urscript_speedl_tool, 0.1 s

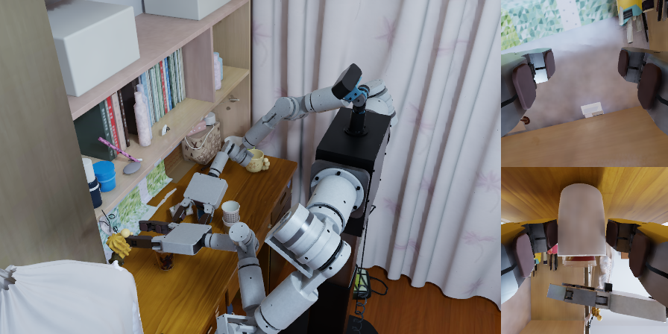R -269 1313 1425, -37 44 -82, 90 -5 -43, 72. L -423 1168 1289, -94 15 31, -34 -27 -90, 101. Base. Camera 1369, 0 56 83, 100 0 0

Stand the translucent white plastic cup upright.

speedl(in_tool([0.003, 0.002, 0.002, 0.00, 0.00, 0.00]), a=5) # right
rq_move(0) # right
speedl(in_tool([0.000, 0.000, 0.000, 0.00, 0.00, 0.00]), a=5) # left
rq_move(3) # left
set_base([0.000, 0.000, 0.00])
